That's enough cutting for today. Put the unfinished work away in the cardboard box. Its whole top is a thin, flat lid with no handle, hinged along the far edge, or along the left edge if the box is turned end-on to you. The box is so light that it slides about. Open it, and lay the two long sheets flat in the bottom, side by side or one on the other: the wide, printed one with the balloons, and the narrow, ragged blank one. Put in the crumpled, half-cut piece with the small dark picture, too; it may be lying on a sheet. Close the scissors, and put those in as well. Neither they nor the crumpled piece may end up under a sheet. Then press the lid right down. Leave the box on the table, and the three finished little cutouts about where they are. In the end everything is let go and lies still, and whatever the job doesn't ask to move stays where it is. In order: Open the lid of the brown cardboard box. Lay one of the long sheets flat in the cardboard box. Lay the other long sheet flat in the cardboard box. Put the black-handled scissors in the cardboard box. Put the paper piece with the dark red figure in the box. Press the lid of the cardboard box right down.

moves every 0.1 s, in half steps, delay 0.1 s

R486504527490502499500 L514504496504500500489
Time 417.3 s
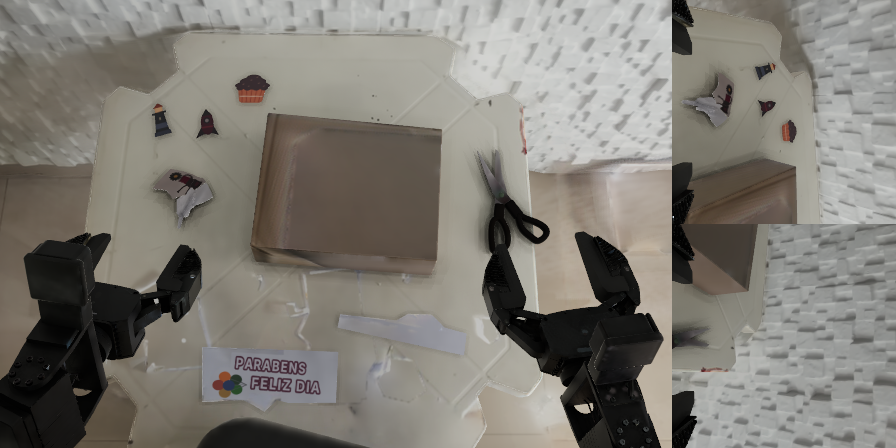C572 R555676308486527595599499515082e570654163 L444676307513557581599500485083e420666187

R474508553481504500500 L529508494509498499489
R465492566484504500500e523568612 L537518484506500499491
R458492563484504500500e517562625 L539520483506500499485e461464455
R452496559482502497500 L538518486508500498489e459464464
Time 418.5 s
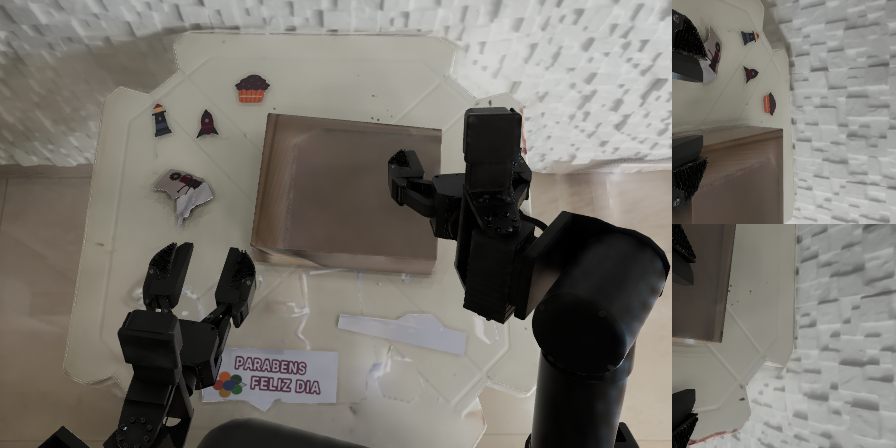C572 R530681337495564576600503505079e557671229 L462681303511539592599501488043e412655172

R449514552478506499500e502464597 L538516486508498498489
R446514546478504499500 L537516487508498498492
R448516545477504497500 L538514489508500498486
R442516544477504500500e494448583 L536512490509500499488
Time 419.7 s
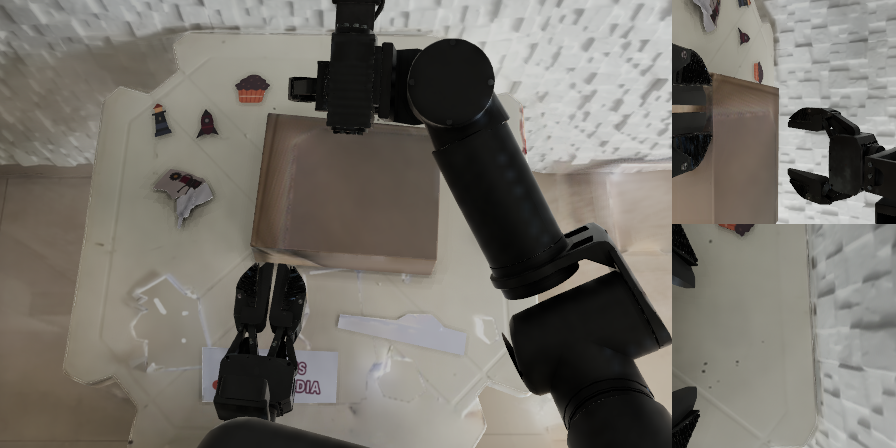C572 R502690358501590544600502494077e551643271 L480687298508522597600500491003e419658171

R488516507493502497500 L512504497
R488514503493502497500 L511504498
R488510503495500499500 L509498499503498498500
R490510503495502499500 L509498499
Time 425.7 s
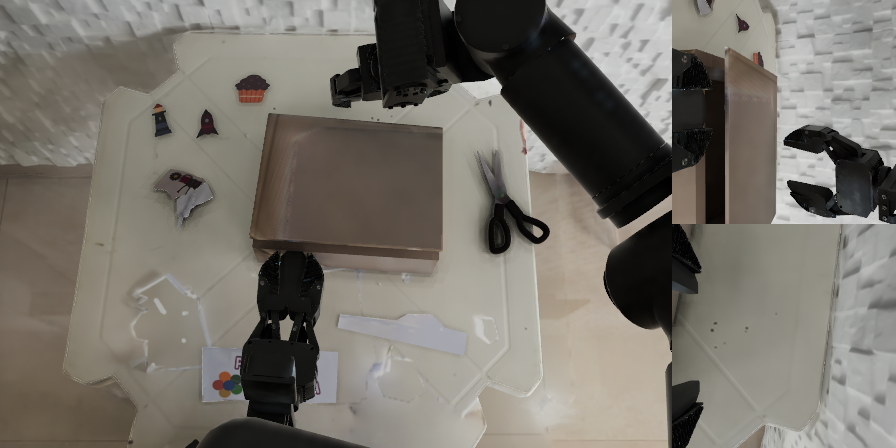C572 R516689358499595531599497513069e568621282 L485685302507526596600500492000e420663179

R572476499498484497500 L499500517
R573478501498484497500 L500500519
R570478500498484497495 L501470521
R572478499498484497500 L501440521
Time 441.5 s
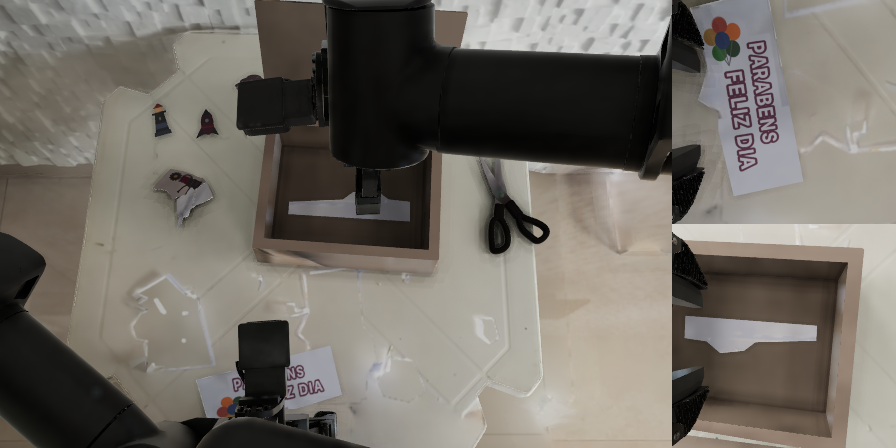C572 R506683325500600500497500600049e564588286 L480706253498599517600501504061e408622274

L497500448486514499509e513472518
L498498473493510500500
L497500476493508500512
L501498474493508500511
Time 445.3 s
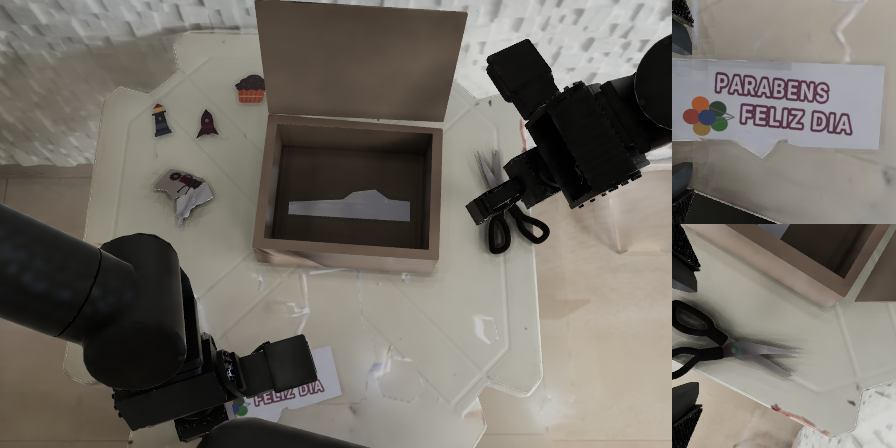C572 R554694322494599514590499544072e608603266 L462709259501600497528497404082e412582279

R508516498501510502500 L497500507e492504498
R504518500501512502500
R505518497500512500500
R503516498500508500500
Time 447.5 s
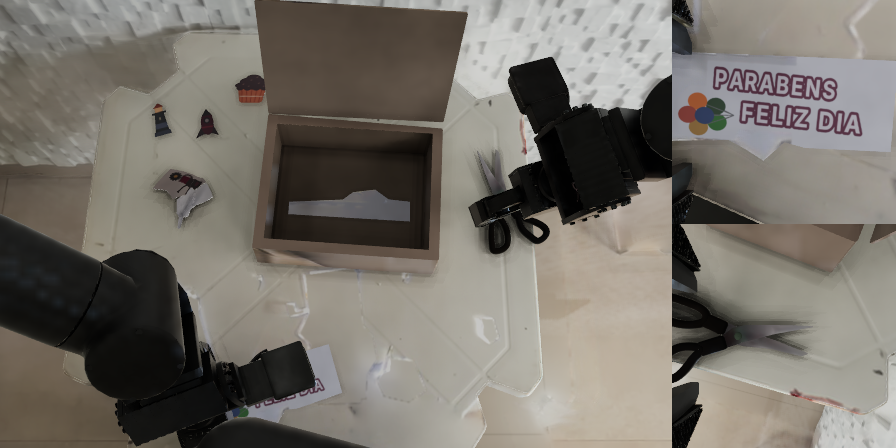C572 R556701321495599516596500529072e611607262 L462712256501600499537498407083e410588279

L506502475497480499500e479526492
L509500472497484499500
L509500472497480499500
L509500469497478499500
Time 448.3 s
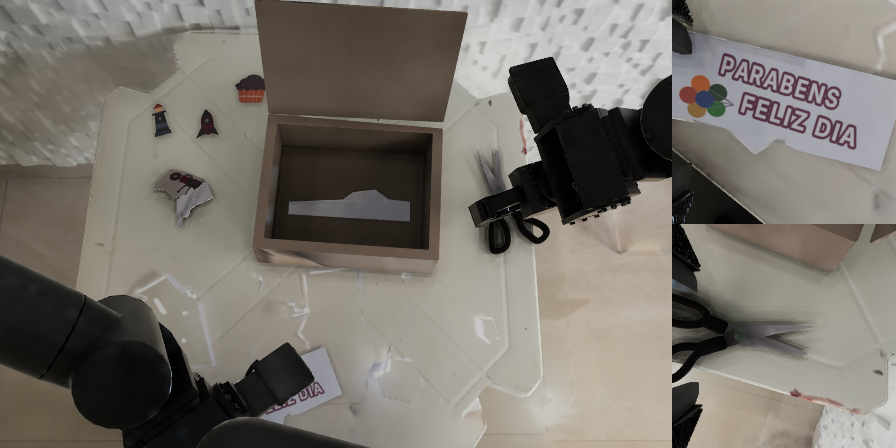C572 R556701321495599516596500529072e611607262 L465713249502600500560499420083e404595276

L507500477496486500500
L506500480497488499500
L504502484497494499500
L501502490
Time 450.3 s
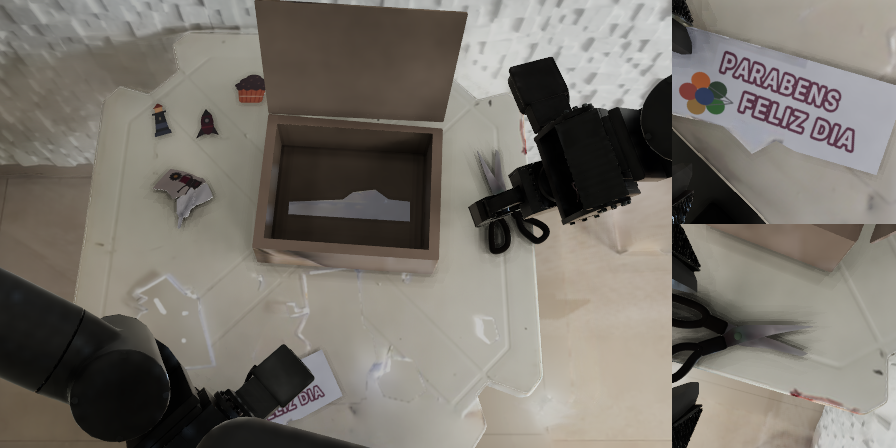C572 R556701321495599516596500529072e611607262 L466713246502600498567498426083e403598276

L500468496
L523470526509496495488
L546482554519492489489
L542490547515492491490
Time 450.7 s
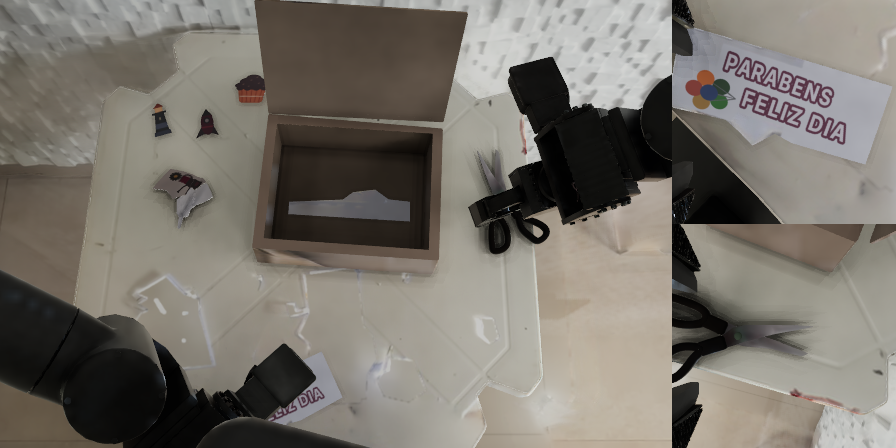C572 R556701321495599516596500529072e611607262 L469708247504600500568497427079e402596275

L544490539513492490484
L552488548516490488488e500522500
L542490542515492491491e497522499
L544490541514492489485
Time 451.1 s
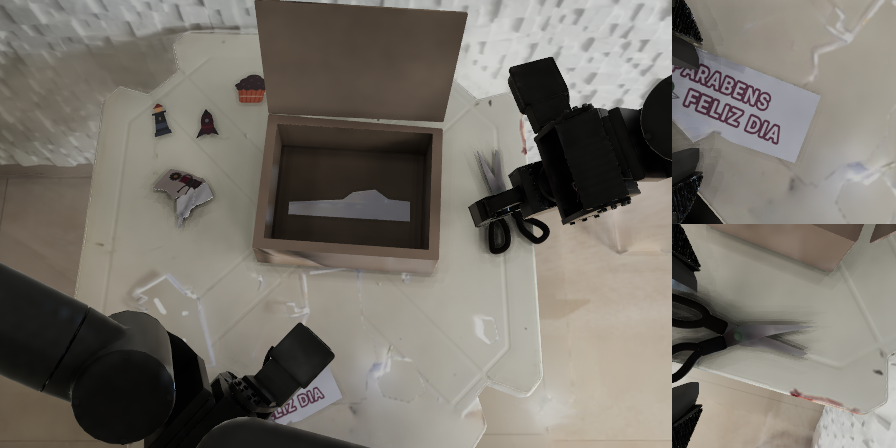C572 R556701321495599516596500529072e611607262 L478706255511599510572499431063e403598276

L552488551516490488488
L542488542513492490491
L520506521507496496500
L505524509
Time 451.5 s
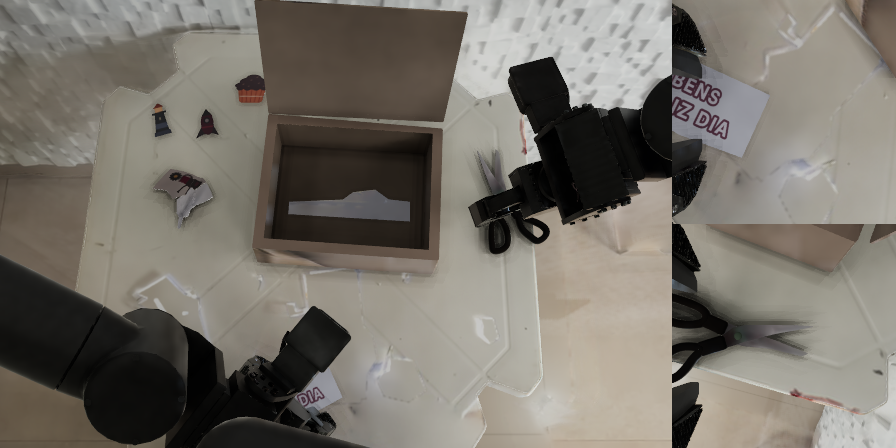C572 R556701321495599516596500529072e611607262 L486705262517597518576499435050e404601277

L500522504
L498512504
L499504505e492510495
L496504505e491510494
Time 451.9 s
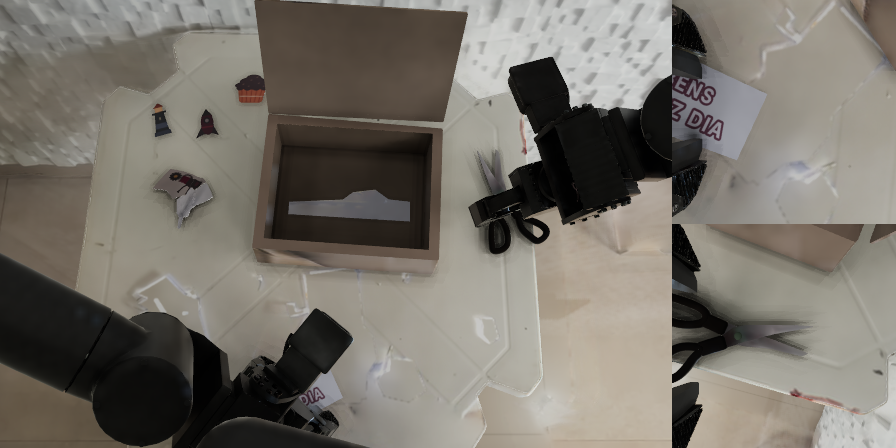C572 R556701321495599516596500529072e611607262 L486708262517597519576499435050e405604277

L486504504502482499500
L473504502501466502500
L463504501499460503500
L461504498499460503500
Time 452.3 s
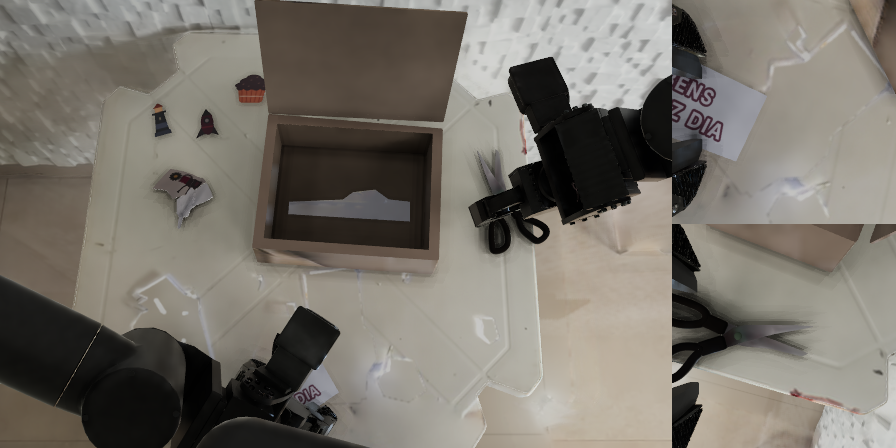C572 R556701321495599516596500529072e611607262 L484708263515596522585499447050e401608274

L460504496499458503500
L461504493499458503500
L462504495499458503500e469538465
L462504495498458501500
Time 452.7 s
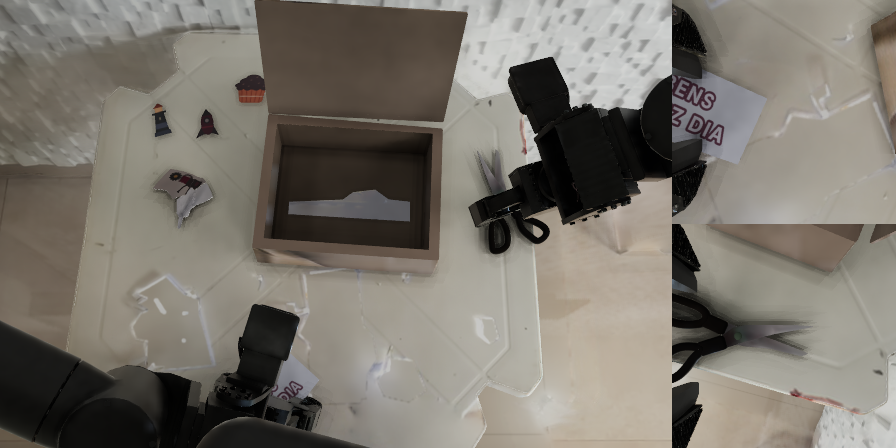C572 R556701321495599516596500529072e611607262 L478708263508596525596499473050e396614268

L462504495498458501500
L460504496499458503500
L462504495499458503500
L462504495499458503500
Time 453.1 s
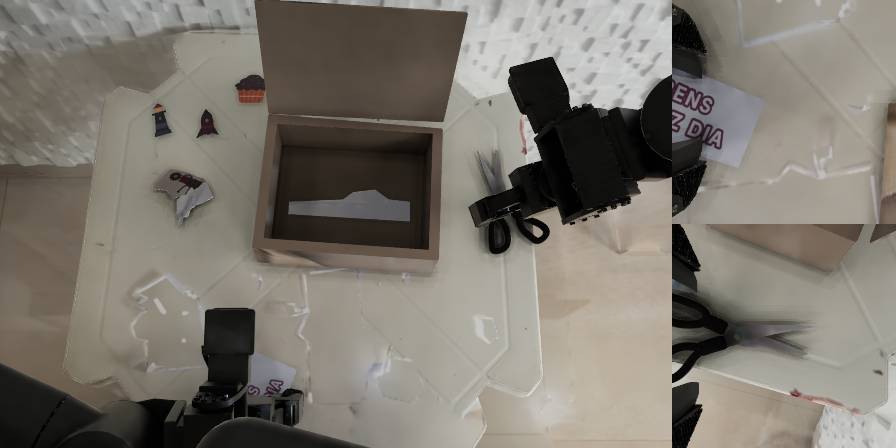C572 R556701321495599516596500529072e611607262 L471708262501596526600499502050e392621262

L460504496499458503500
L459504494498458501500
L461504493498458501500e524494528
L462504495498458504500e563470574
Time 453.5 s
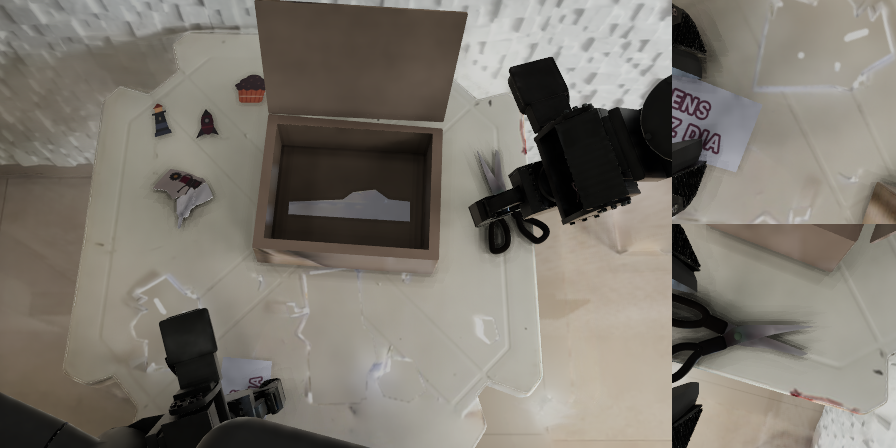C572 R556701321495599516596500529072e611607262 L465708261494597525595498532051e391626259

L469494495499480505500
L475484494499496505500
L486486480495512503505e509458523
L496492470491526501505e501450518
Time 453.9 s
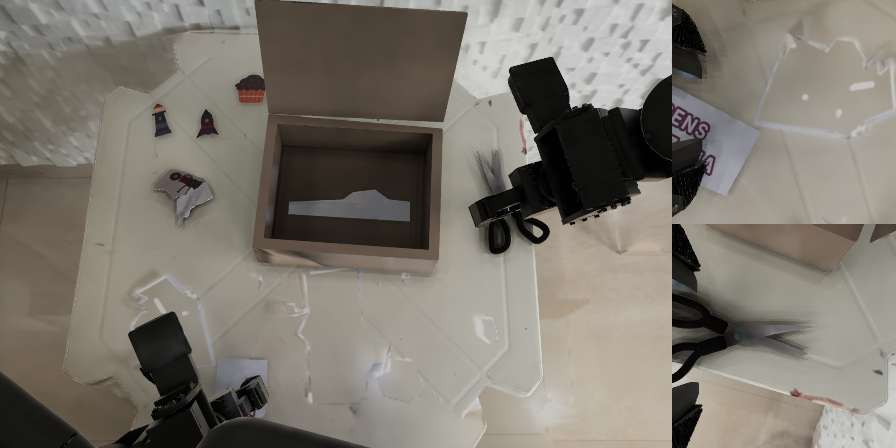C572 R556701321495599516596500529072e611607262 L461707259490597522591500542051e397621267

L494494464490530499509
L493496465490530499507
L490496464488530500510
L491496466489530502508
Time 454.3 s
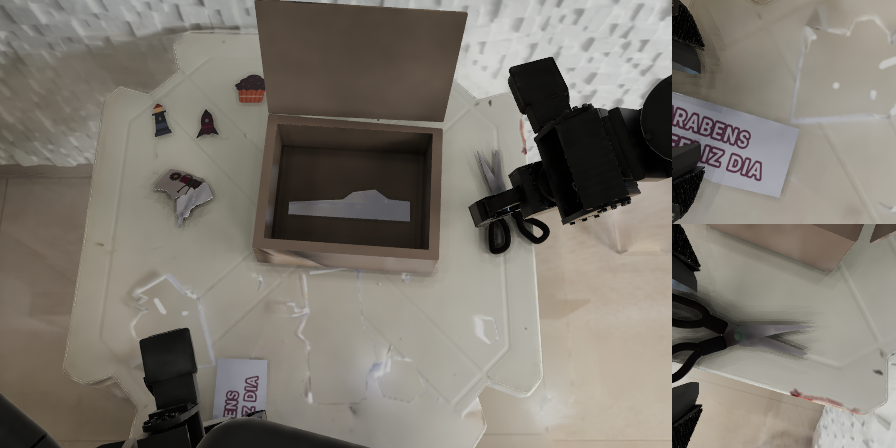C572 R556701321495599516596500529072e611607262 L460707250495599515598501521059e395612268

L492496467491530501511e489462497
L495498465490530499508
L493498469490526499511
L494496478493522500508
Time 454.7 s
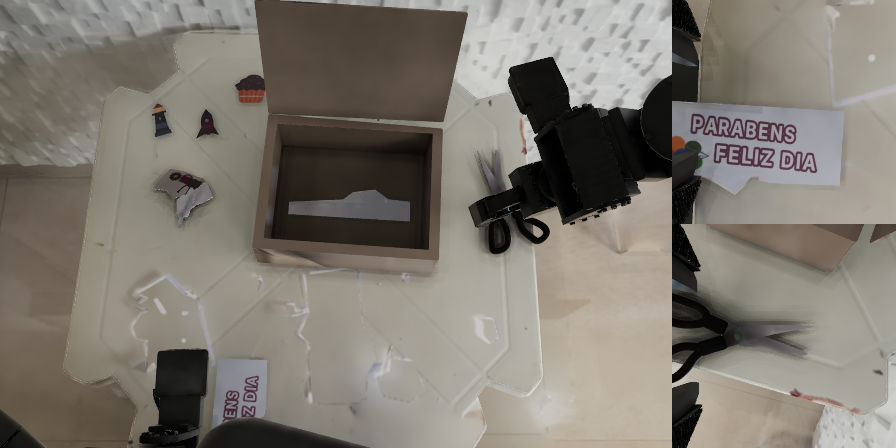C572 R556701321495599516596500529072e611607262 L460707242498600507600502499070e393605268

L495496484496518500505e481492484
L499498494498512501500e479504480
L499500498500508500506
L499500494499508498505
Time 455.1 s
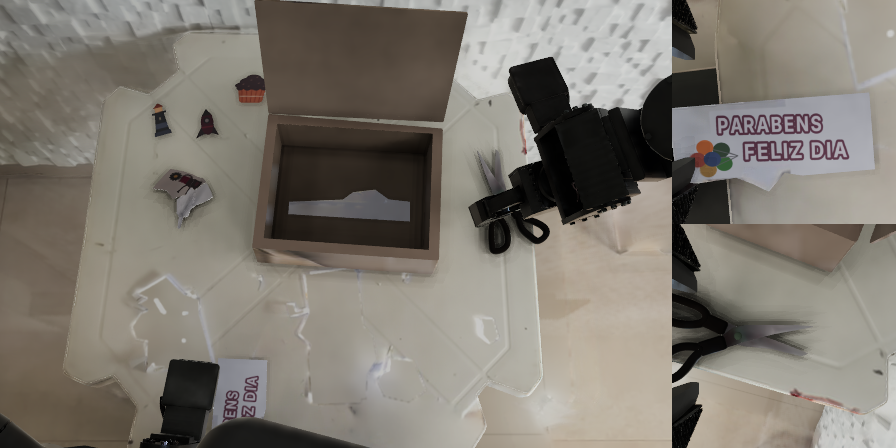C572 R556701321495599516596500529072e611607262 L459706237499600503599501487077e390603266

L498498492497510499505
L498498492497510499500
L499498494497510499500e486504485
L499498494498510501500e482510483
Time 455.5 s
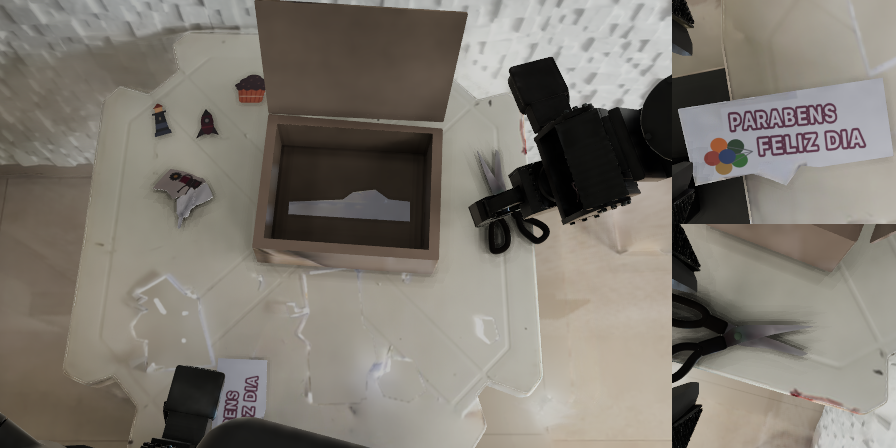C572 R556701321495599516596500529072e611607262 L459706234500600500598500480082e390602265

hold
L500500504
L500500507
L499500505
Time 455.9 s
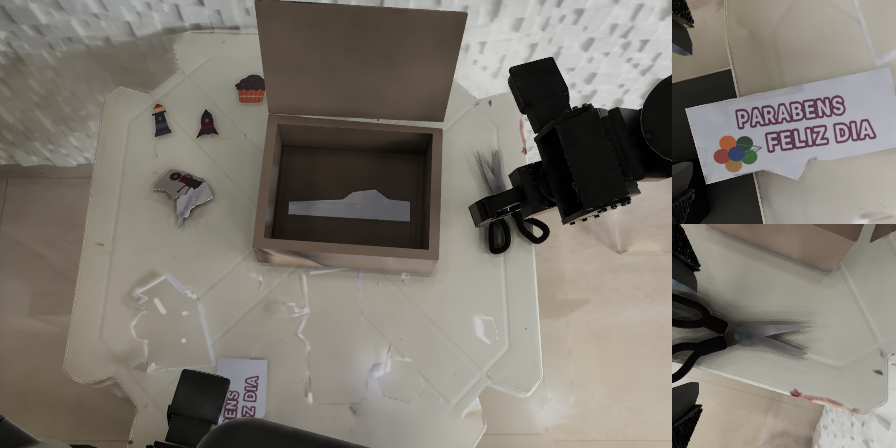C572 R556701321495599516596500529072e611607262 L459706233500600499597500477082e388603264

L499500505
L497500507
L499500505
L500500504
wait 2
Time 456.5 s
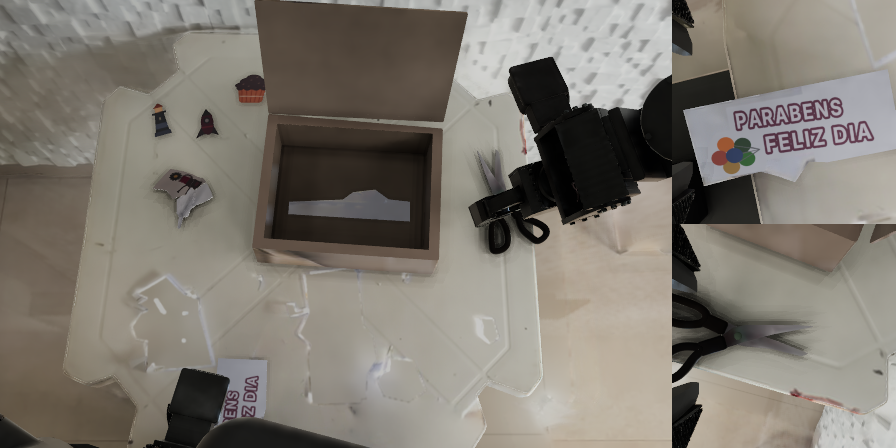C572 R556701321495599516596500529072e611607262 L459706234500600500597500477082e388604264

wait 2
L514500501500490500500
L532502502500482500500
L543502493499480498500
L544502492499480498500
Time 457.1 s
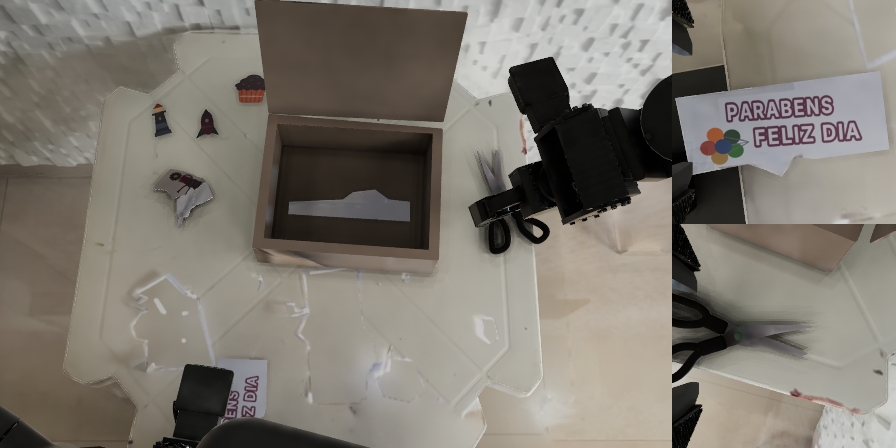C572 R556701321495599516596500529072e611607262 L462706235499600501599501486082e391608265

L527516491497488499500
L510530494
L501528497
L500520496
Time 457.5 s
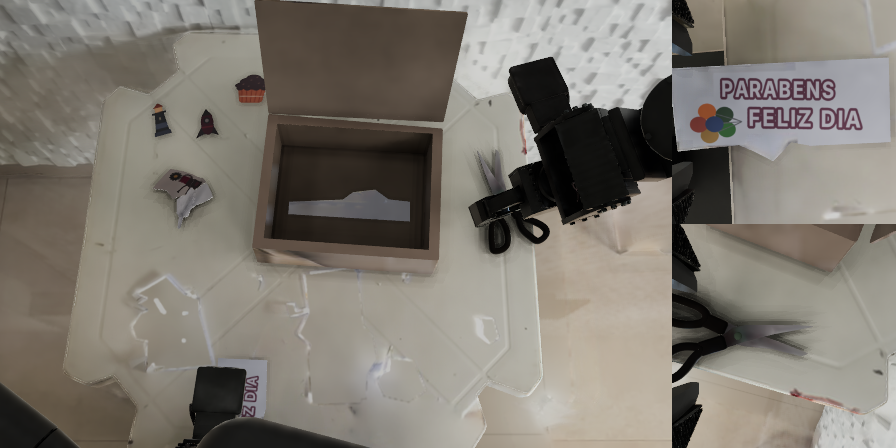C572 R556701321495599516596500529072e611607262 L467710235500600500600500493082e395615268

L500512493499500498494
L500508496499500498494
L498504497498500501488
L498502497498500501488
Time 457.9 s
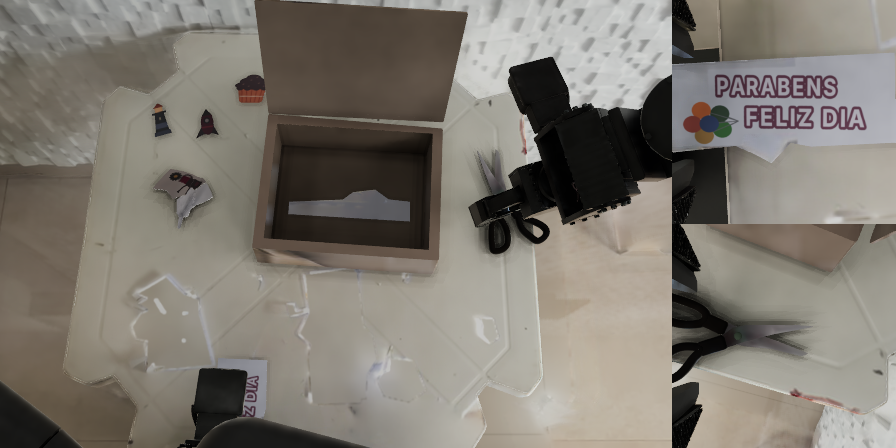C572 R556701321495599516596500529072e611607262 L467712235500600500600500493078e396617268

L501500497500500500488
L501500497500500500488
L500488496500500500488
L500476496498500501494
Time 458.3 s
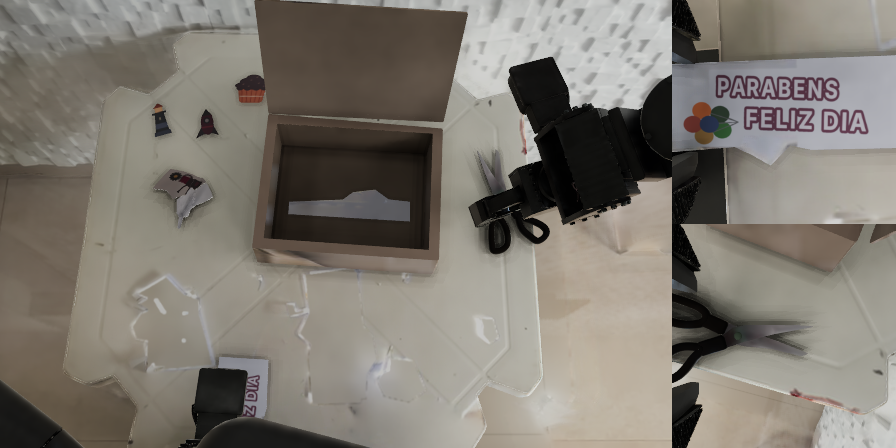C572 R556701321495599516596500529072e611607262 L467712235500600500600500493070e395615268

L501446525500516500494
L501422556502532499494
L507420589505538497504
L510432602505538497500
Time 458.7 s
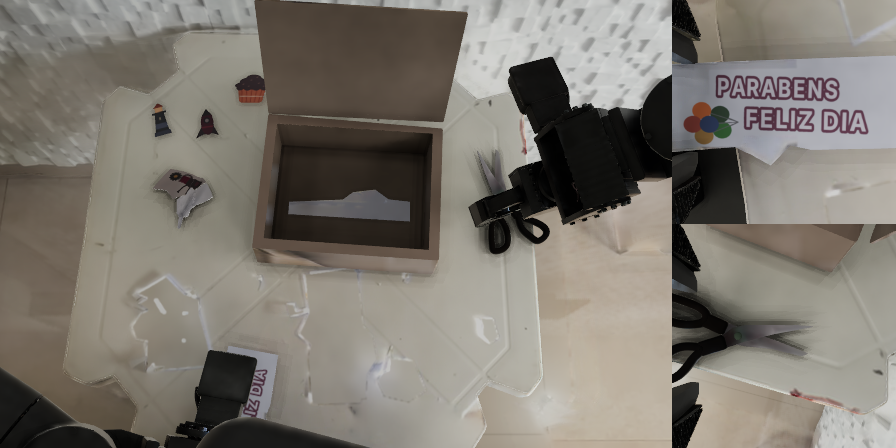C572 R556701321495599516596500529072e611607262 L466701238499600497597500477070e394603269

L509438609506538499500e496416489
L510438606506538499500e502436492
L513450595505532497500
L512460586506528499500
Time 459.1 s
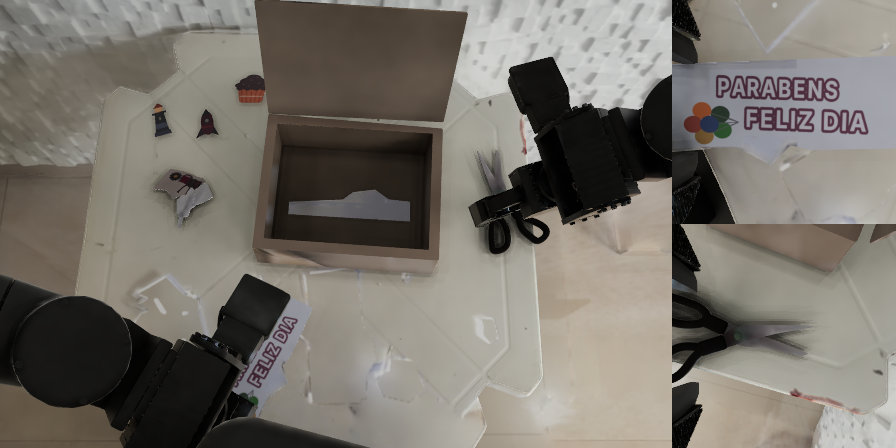C572 R556701321495599516596500529072e611607262 L468690256500600498587499452070e394586268

L510470571504526500500
L513476572503526501500
L512482574502526499500
L514484578502526499500e534496522
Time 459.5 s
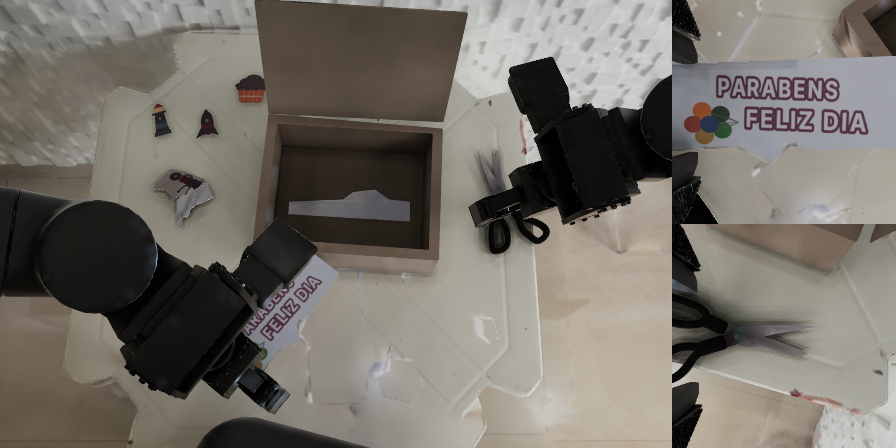C572 R556701321495599516596500529072e611607262 L470684270500600499576499435070e399579271

L514490578503526501500e536506525
L519496575502526499500
L518498569500524500500
L513498548501516502500
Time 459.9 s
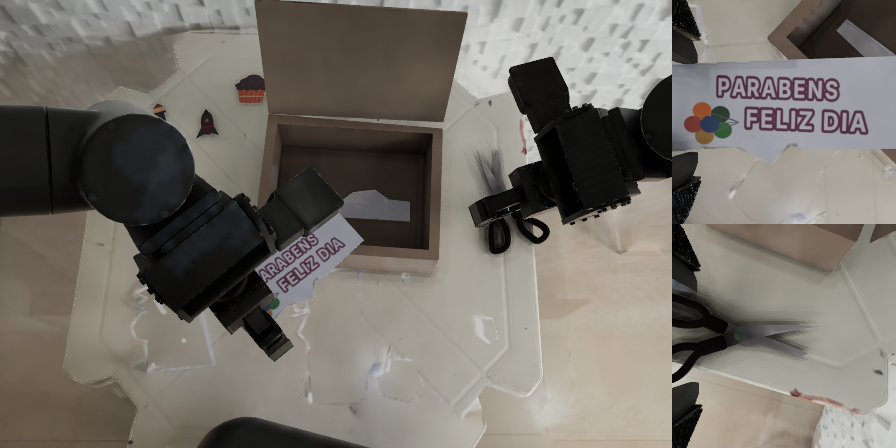C572 R556701321495599516596500529072e611607262 L473682285500600500563499422070e407579275

L510498540500512500500
L508500537500512500500
L508500537502512499500
L508500525500510500500
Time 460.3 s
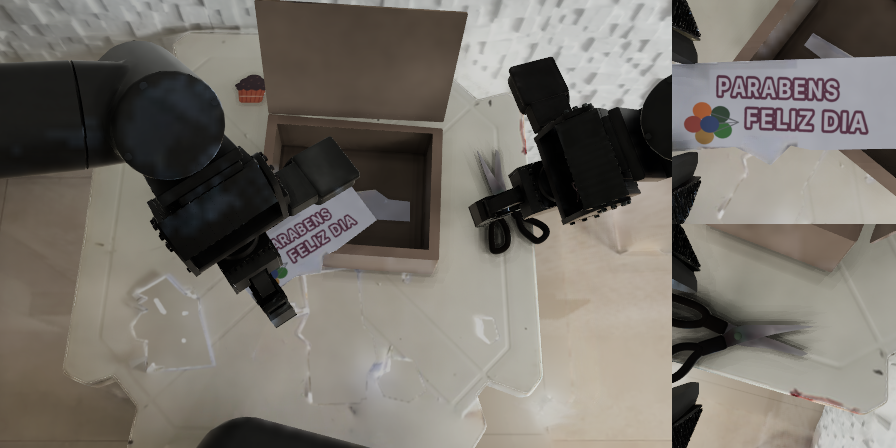C572 R556701321495599516596500529072e611607262 L475682294500600500555500417070e412580278

L506500522500508500500
L507500519500508500500
L505500516
L504500514500504500500
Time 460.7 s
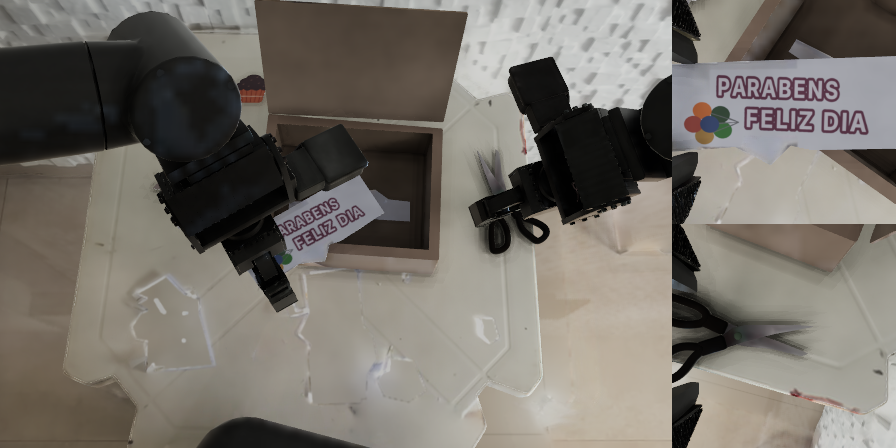C572 R556701321495599516596500529072e611607262 L476682298500600500550500414070e415581280

L504500514500506500500
L504500514500506500500
L503500510
L500502504
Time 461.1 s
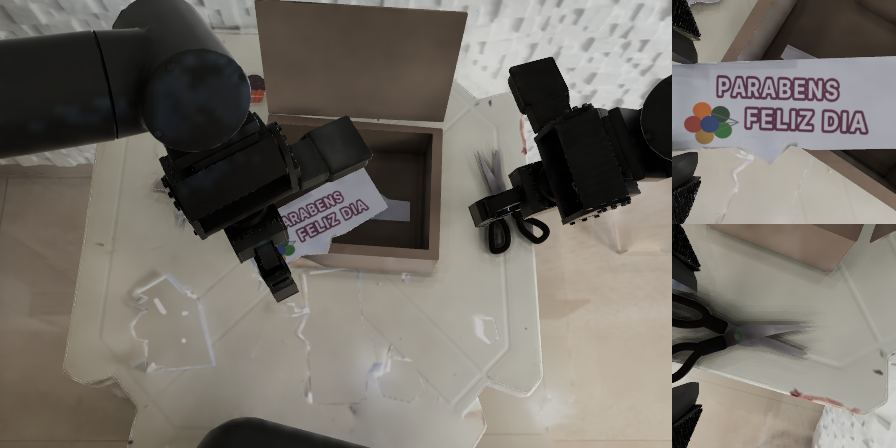C572 R556701321495599516596500529072e611607262 L476682301500600500548500412070e417582281

hold
hold
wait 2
L510506529500516500500
L520510556500532500500
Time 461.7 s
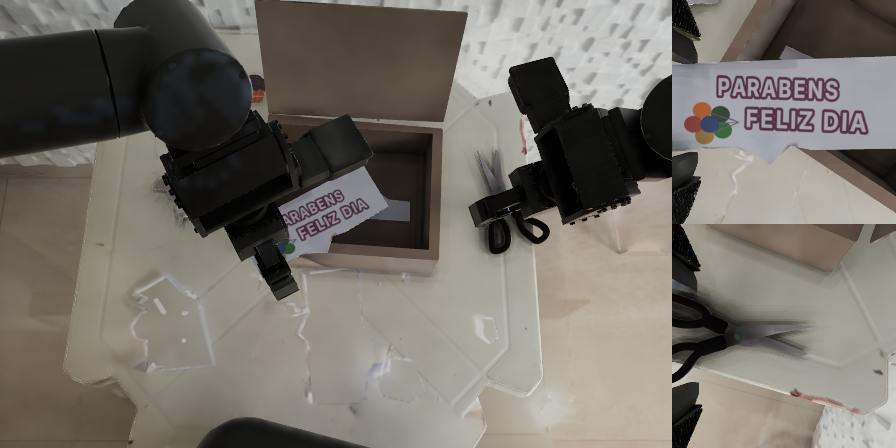C572 R556701321495599516596500529072e611607262 L476682302500600499545499411070e418583281

L522506545502522499500
L523510542502522499500e530494507
L521514555500532500500e539482507
L511508549504524502500
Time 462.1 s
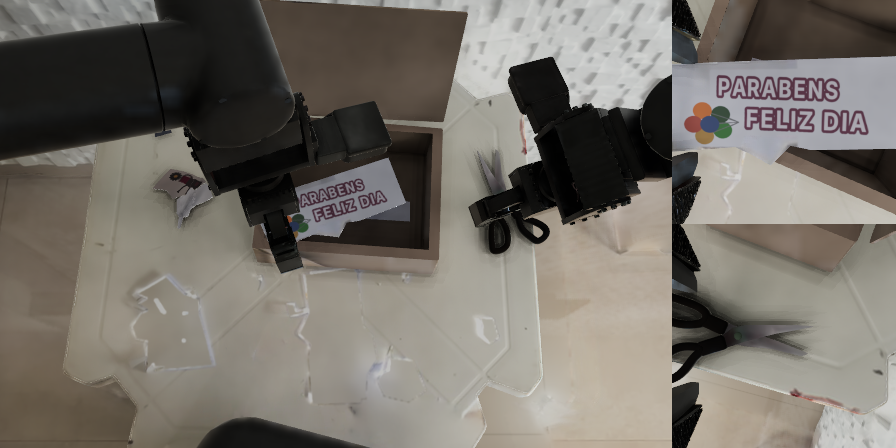C572 R556701321495599516596500529072e611607262 L481684312501600498527498404070e424586284

L509516546504522502500
L517526555502530499500
L511520542503524501500
L503532533502524503500
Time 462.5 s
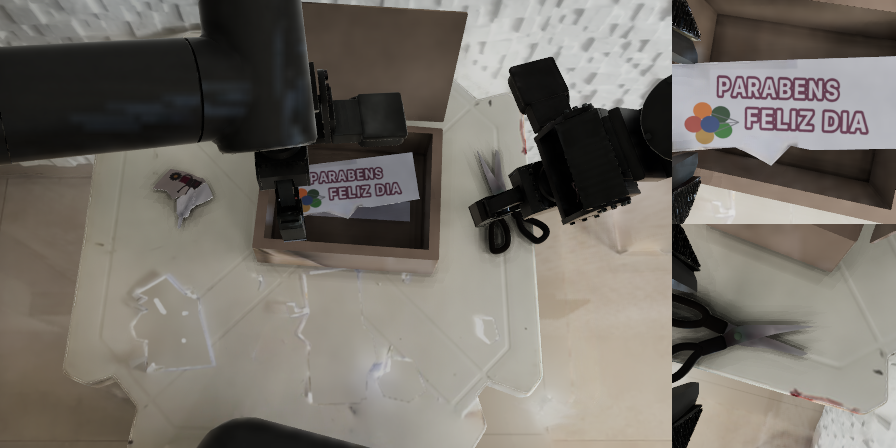C572 R556701321495599516596500529072e611607262 L484688321501600499509499400070e430585285

L509550534501532502500
L503540524501522502500
L496548505498508501500e499542505
L500562500e496558505
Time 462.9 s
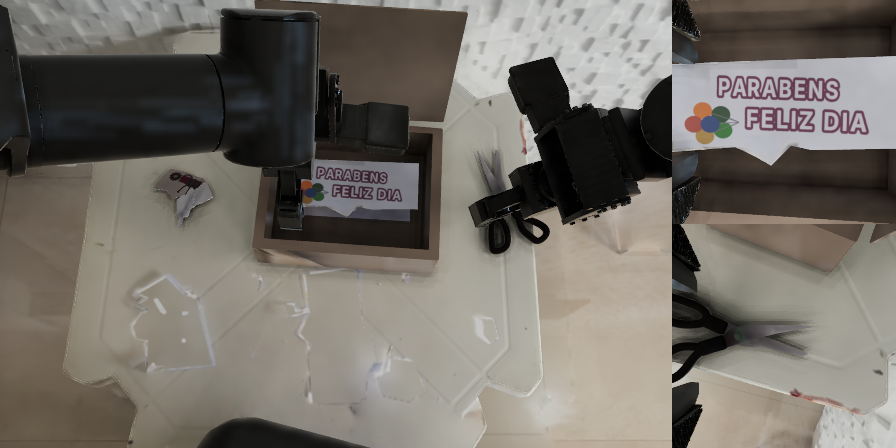C572 R556701321495599516596500529072e611607262 L486695327500600501492501400070e433588286

L499580494497504499500
L500556496
L501532497
L501514502500500500514
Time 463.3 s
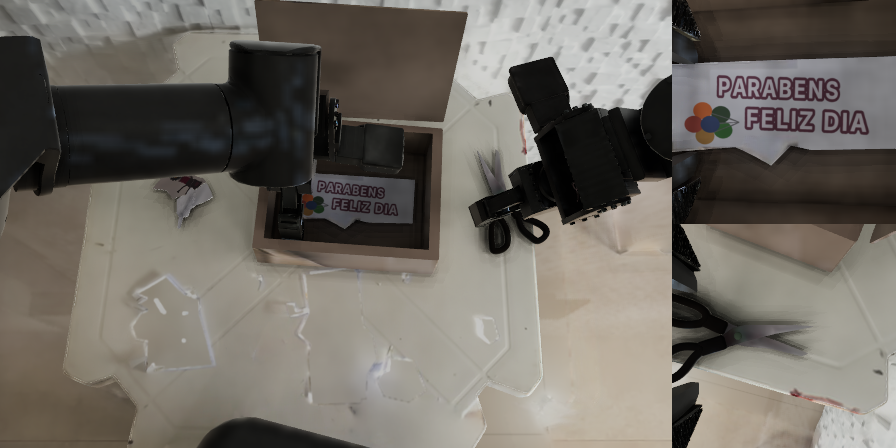C572 R556701321495599516596500529072e611607262 L486707327500600500490500400070e434597286

L500508500500500500507e493520500
L500500500e490516499
L501496497
L502458499
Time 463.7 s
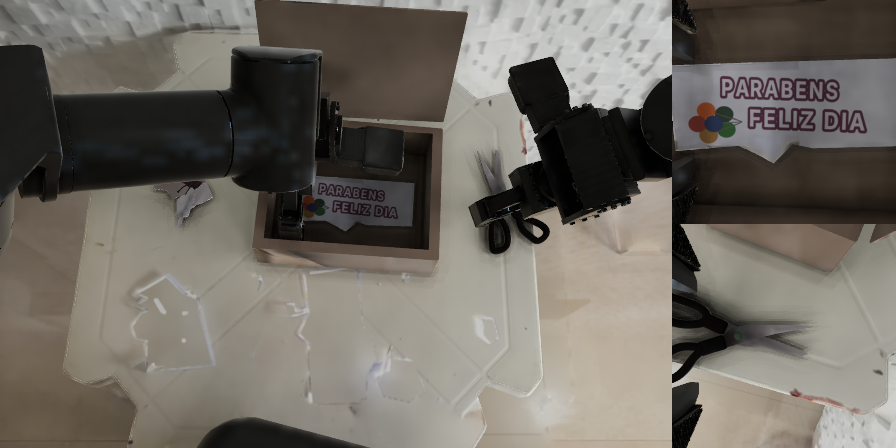C572 R556701321495599516596500529072e611607262 L486708327500600500490500400077e433598286

L498422501
L501398506
L500398507e477452493
L501438506e485476495
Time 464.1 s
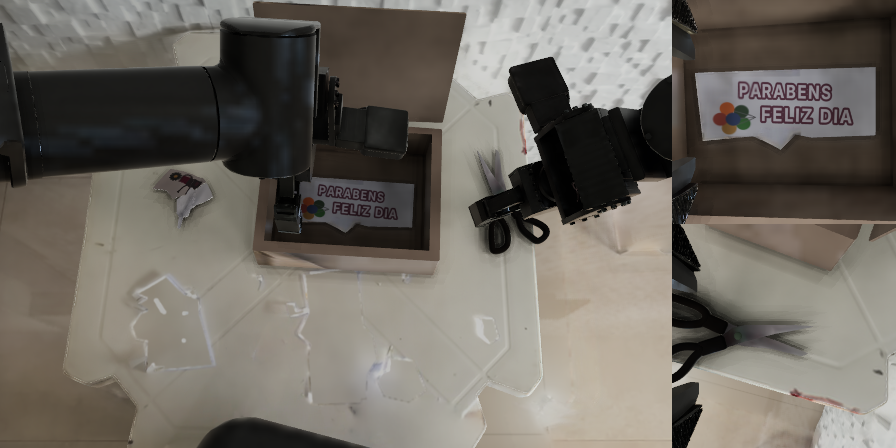C572 R556701321495599516596500529072e611607262 L485694326500600499490499400076e431591286

L503478505
hold
hold
hold
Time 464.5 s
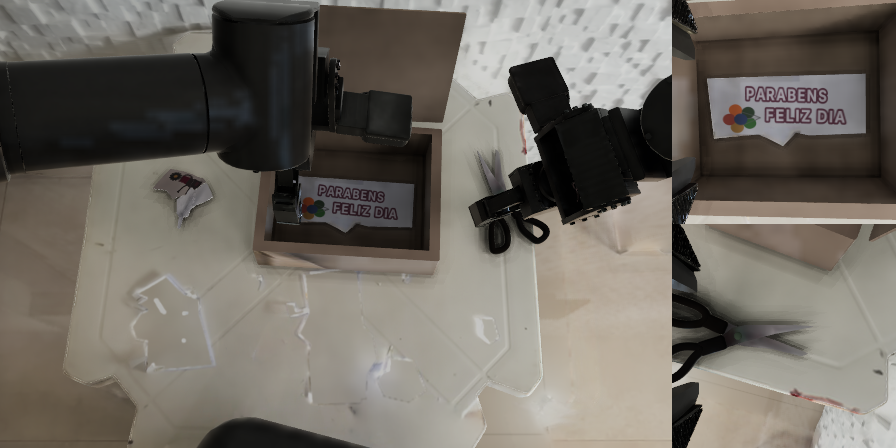C572 R556701321495599516596500529072e610607262 L486688327500600499490499400076e429589285

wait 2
R498516501500500500488 L475488501500484500500
R498532504500500500488 L449480500500468500500
R498534501500500500490 L436488502502462499500
R501526497500500500495 L436502499502462499500
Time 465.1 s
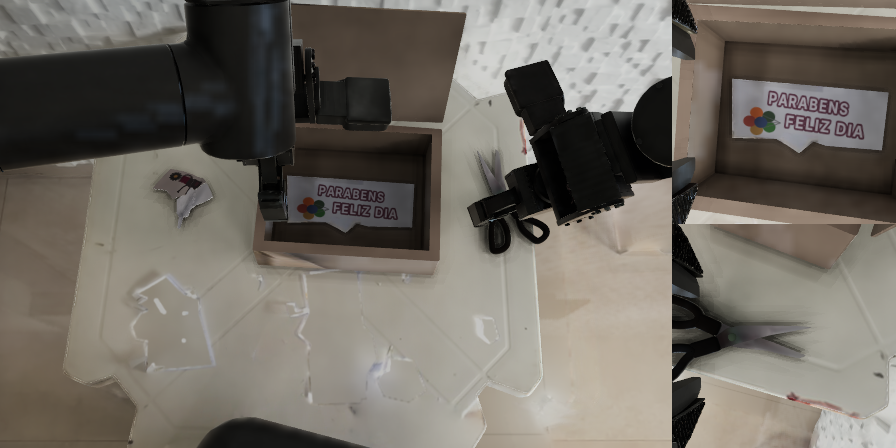C572 R556704322495598517596500529063e610608263 L479686327500600500505500400076e425589284

R501514497498500501460 L435516493497462499500
R501508497498502501460 L438520493497462499500
R502504499500502500460 L439524495499460498505
R502504499500500500465 L440528494498460497505
